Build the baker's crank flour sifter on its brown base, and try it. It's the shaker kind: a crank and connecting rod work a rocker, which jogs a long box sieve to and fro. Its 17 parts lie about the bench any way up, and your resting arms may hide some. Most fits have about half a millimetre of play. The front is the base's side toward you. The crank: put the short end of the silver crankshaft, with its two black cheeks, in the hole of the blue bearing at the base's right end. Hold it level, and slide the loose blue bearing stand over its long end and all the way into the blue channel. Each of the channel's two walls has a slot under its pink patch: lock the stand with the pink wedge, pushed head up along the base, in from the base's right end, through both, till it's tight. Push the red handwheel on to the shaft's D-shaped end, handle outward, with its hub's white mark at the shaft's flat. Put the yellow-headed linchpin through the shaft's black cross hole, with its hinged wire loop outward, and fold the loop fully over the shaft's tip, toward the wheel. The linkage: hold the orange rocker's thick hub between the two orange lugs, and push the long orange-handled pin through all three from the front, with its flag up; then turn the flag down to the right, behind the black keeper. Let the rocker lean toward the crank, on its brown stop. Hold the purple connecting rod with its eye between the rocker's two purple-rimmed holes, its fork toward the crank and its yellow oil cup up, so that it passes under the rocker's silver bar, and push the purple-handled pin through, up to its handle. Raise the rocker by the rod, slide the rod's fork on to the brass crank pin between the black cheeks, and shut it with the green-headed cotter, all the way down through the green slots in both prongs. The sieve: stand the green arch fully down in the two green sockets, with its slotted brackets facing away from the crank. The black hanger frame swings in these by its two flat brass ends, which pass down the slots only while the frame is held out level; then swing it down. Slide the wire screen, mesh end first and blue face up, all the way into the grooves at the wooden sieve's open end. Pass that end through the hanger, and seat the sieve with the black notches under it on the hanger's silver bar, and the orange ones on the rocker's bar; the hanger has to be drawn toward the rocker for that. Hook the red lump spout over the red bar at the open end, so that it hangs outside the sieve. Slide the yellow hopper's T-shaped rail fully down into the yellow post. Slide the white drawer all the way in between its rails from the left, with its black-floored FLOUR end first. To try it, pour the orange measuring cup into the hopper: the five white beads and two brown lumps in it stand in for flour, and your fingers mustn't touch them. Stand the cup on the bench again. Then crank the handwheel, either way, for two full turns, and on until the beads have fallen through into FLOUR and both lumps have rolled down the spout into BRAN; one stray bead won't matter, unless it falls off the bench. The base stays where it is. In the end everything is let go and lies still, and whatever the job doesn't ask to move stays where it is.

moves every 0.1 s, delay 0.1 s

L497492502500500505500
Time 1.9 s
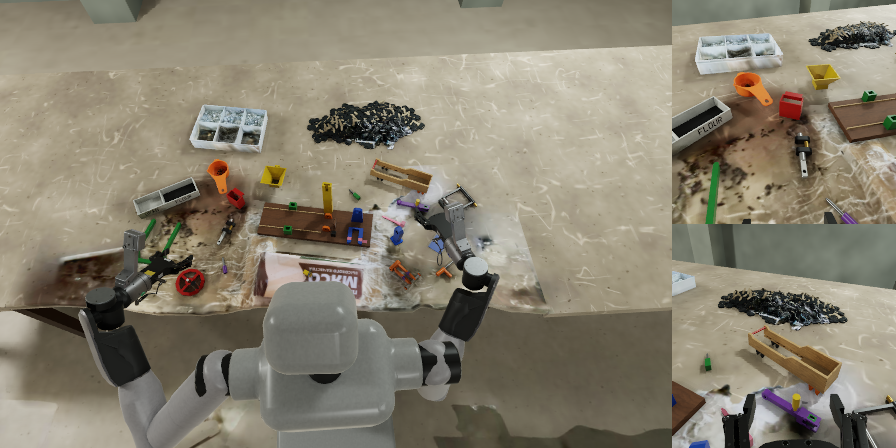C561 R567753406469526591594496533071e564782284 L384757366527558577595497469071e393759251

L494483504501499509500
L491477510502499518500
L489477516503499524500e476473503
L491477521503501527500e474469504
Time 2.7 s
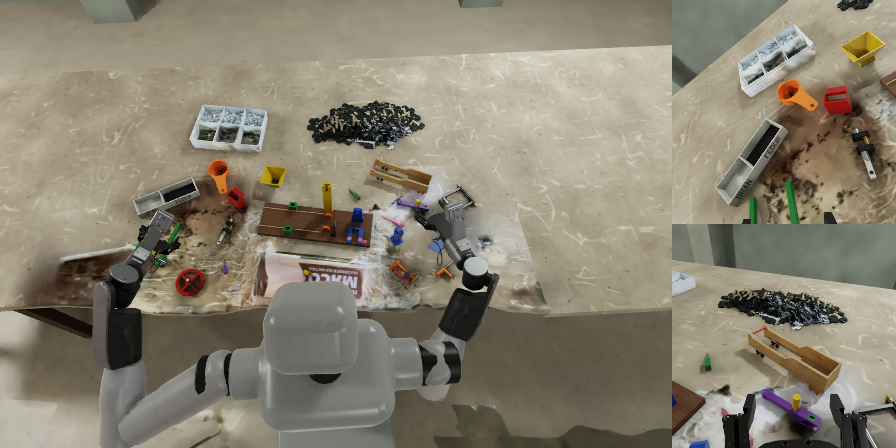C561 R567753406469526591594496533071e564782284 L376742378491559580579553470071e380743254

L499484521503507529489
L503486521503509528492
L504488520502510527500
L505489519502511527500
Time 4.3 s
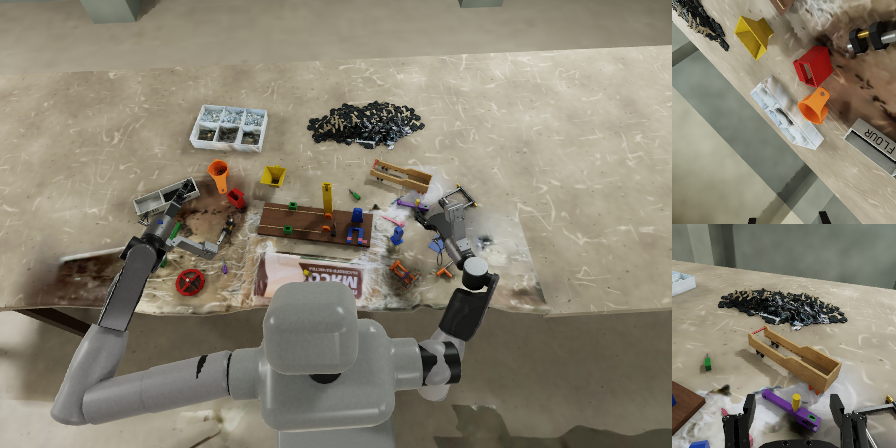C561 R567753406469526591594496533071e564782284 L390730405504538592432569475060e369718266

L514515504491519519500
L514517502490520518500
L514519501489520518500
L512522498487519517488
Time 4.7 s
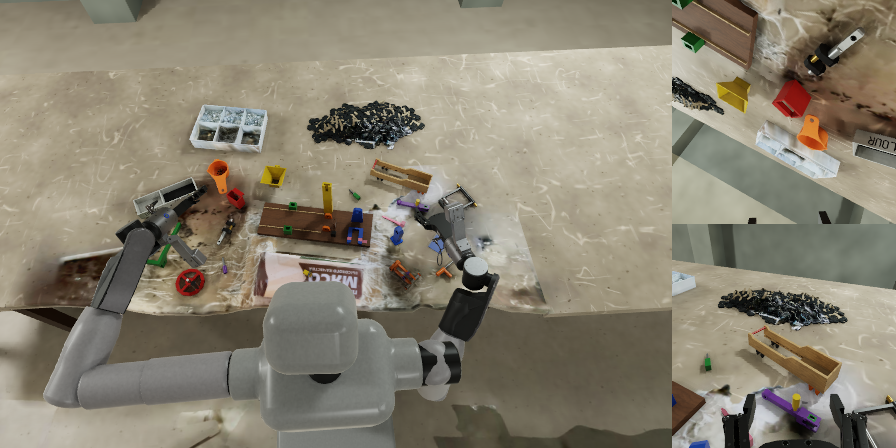C561 R567753406469526591594496533071e564782284 L397737406519553583411545491060e368710274

L512524496486519517488
L509527494485518517492
L509529492484517517500
L508532490482516517500
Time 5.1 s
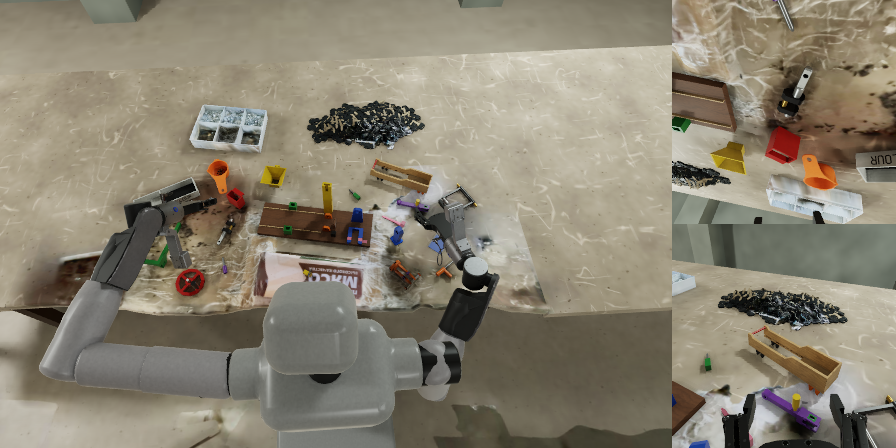C561 R567753406469526591594496533071e564782284 L402747404523574563403522510049e369700286

L508534488481515518500
L506536487482513517500
L505537486482512516500
L503534490486508511500e518483529
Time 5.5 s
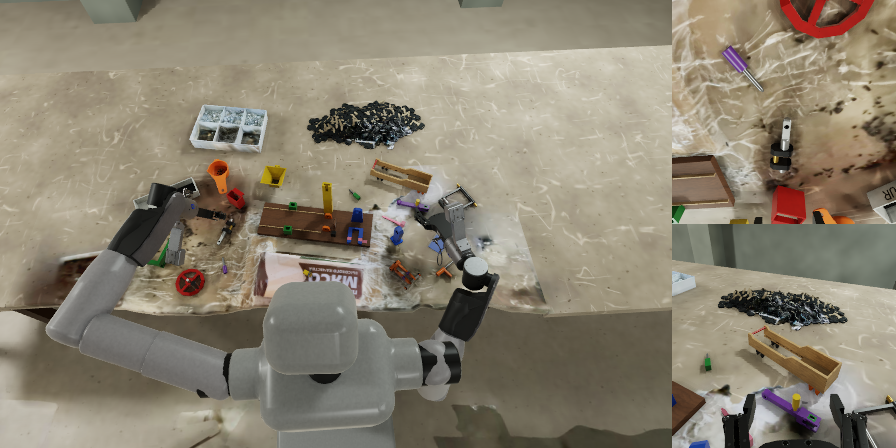C561 R567753406469526591594496533071e564782284 L405761399514592537404504527048e374691300

L503529495491504507500e514488522
L499516498496501504500
L500505499
hold
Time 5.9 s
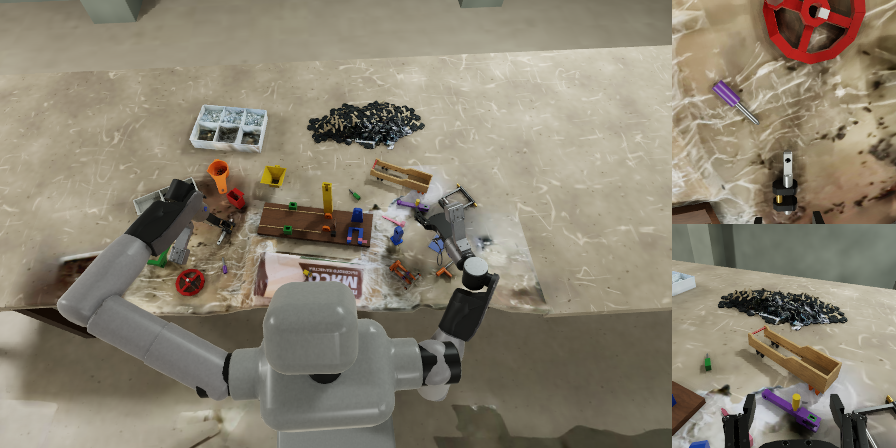C561 R567753406469526591594496533071e564782284 L406769396508596525405499532048e378687308

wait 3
L500503501
L501506502
L502511502
L502513503
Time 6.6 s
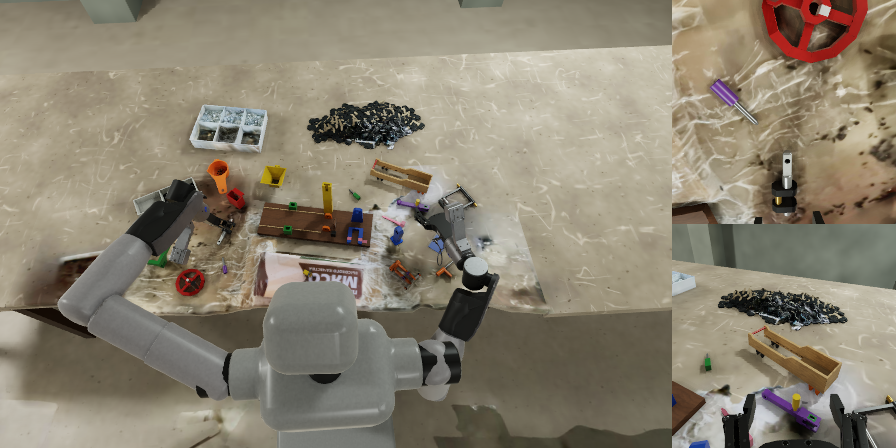C561 R567753406469526591594496533071e564782284 L406770397508596526405499532048e379688308

L502516503
L502517503
L502518503
L502518504
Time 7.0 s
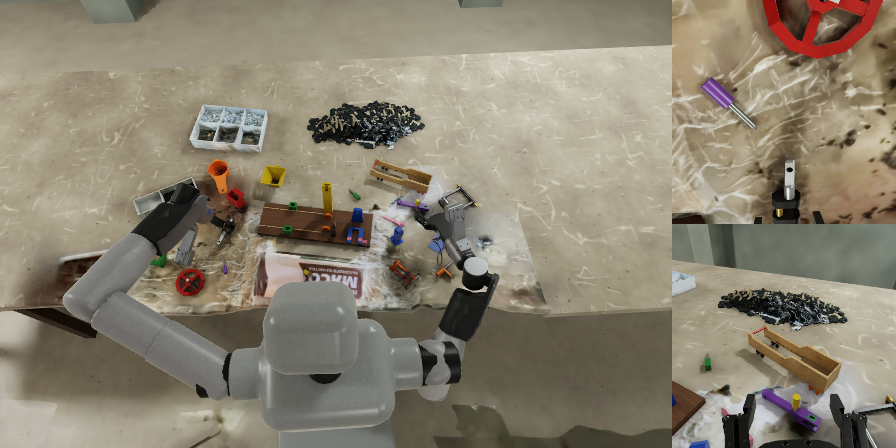C561 R567753406469526591594496533071e564782284 L407777399508596526405500531048e379689311

L502515504499501501490
L502513503499501500490
L503511502500500500493
L502509502
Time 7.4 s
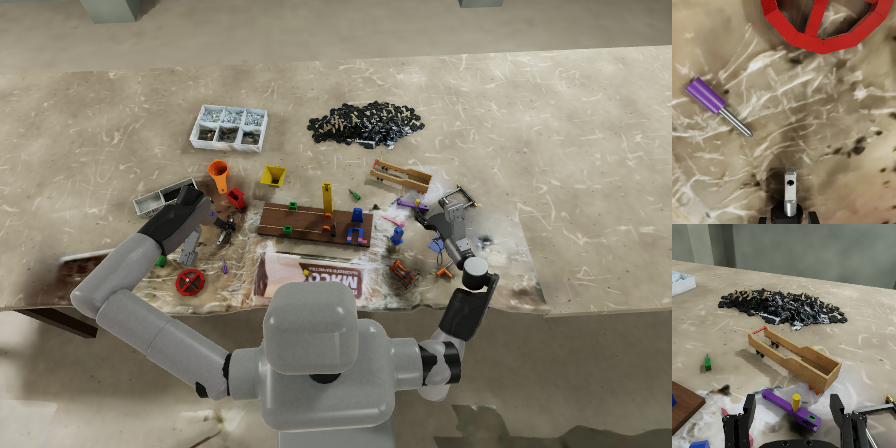C561 R567753406469526591594496533071e564782284 L407782400507597525405499532040e380693313

L502505501
L501502501
L501500501500500500491
L501500500500500500491
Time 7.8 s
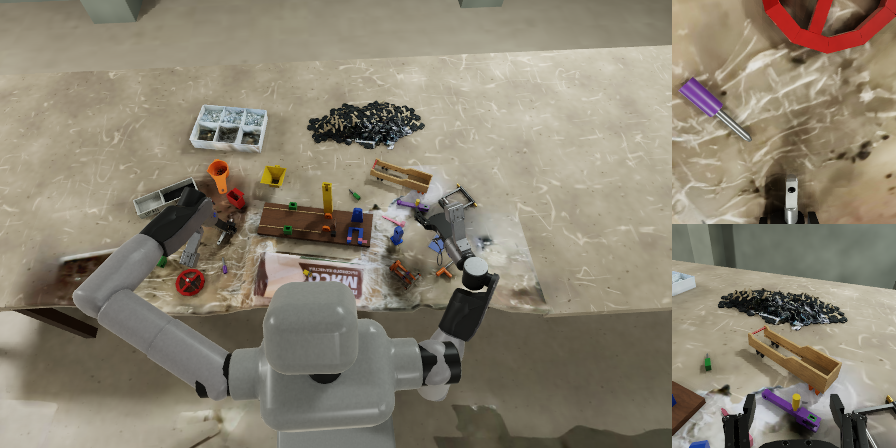C561 R567753406469526591594496533071e564782284 L407784400507597525405499532037e380695314

L501500500500500500465
L501500500500500500468
L501500500500500499469
L501500500500500499469
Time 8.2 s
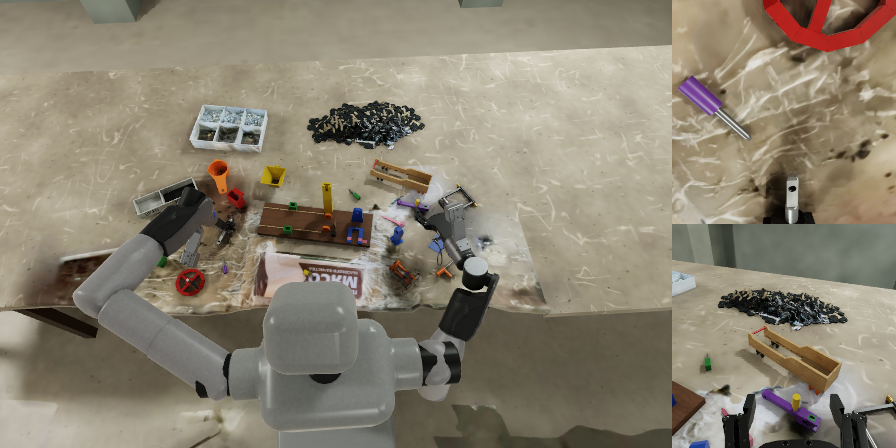C561 R567753406469526591594496533071e564782284 L407784400507597525405499532032e379695314

hold
hold
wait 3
L500493500
L500486500
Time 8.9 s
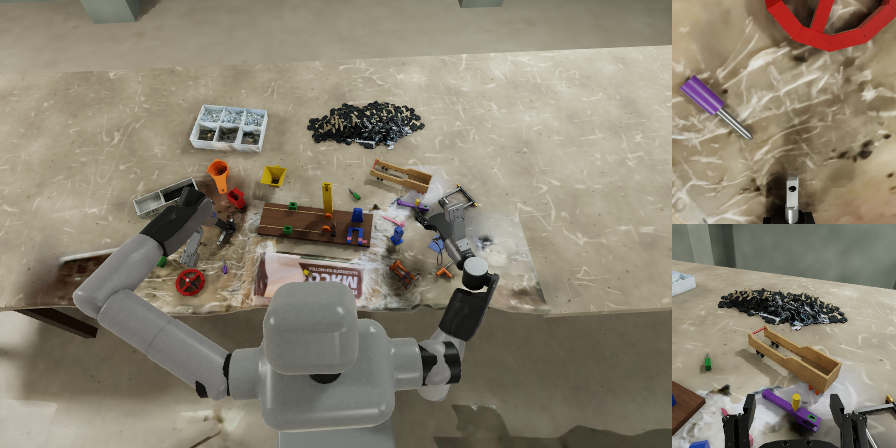C561 R567753406469526591594496533071e564782284 L407784400508597525405500531032e379695314

L501480501
L502478500
L502480500
L502482501
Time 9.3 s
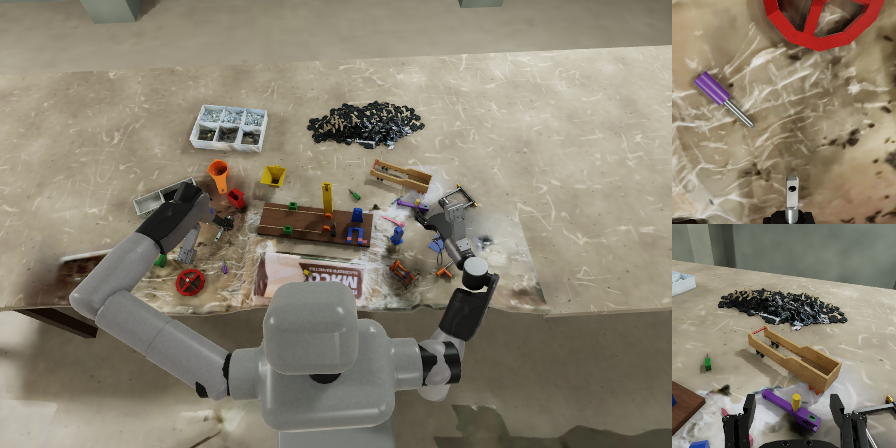C561 R567753406469526591594496533071e564782284 L407777400507597525405499531032e379693313

L502489501
L501495501
hold
hold
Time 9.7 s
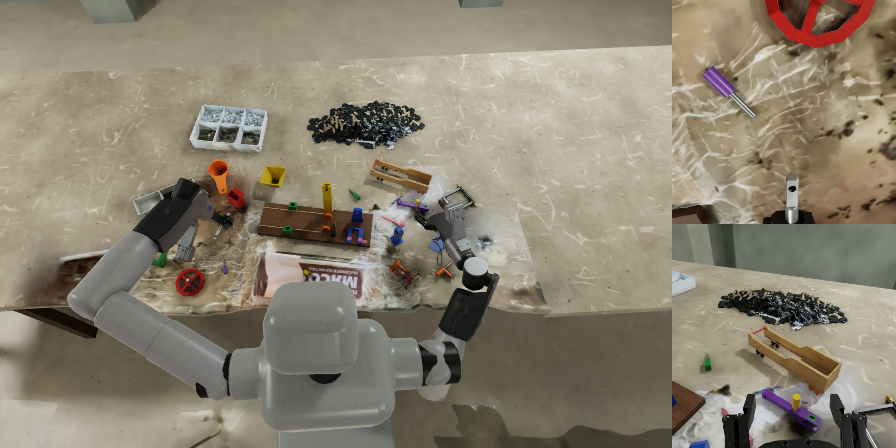C561 R567753406469526591594496533071e565782284 L407774400508596525405500531032e379692312

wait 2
R494493496500496501500 L496487498500499500490
R489485492499491502500 L491476496501498500490
R481480488498485502500 L480464491504494500490
R474480486497480502500 L470458486505491500490
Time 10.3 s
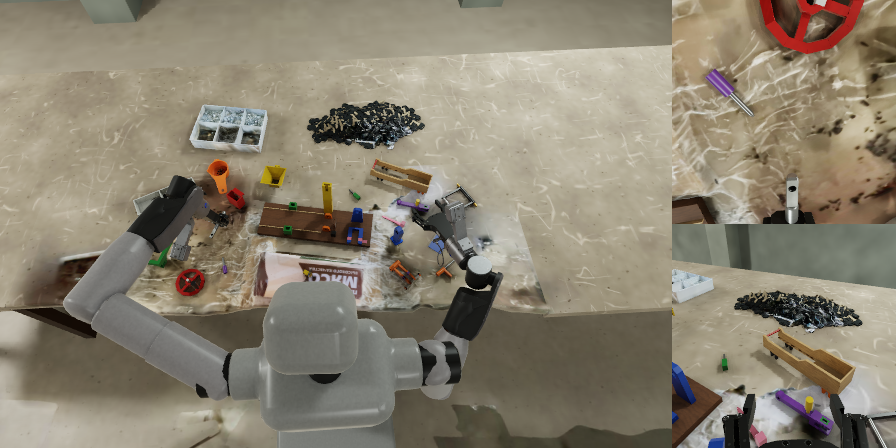C561 R563749404459526587590500543071e569780286 L404768399507596526404499529032e378690308

R469486484494478503500 L460457480505489500490
R468490482492476503500 L454457477506488500490
R467498479488476503500e548474507 L454462475506487499490
R469504479486478502500e548470505 L456467474506486498490
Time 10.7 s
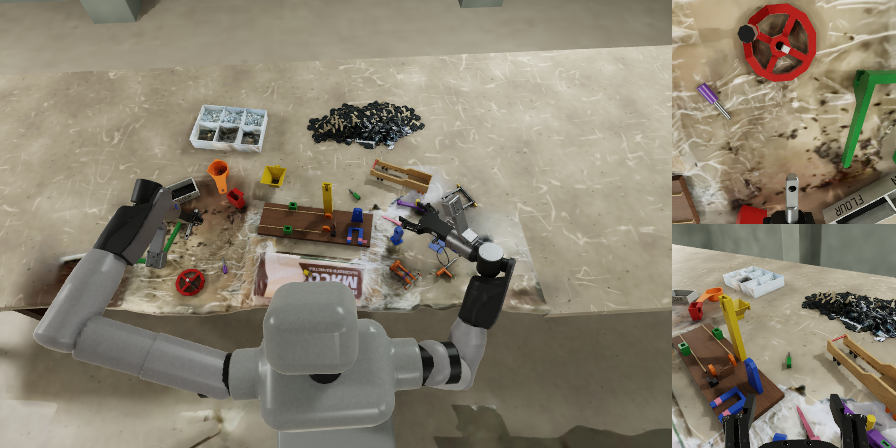C561 R549744395431530566571510570071e582775291 L389752390502594533401498513032e375683292

R472515477482480501500 L458473472506486497490
R473519475480481501500 L460476471506486497490
R475523475478484502500 L463481469506486496490
R477526475476487502500e526474506 L464484468506486495490
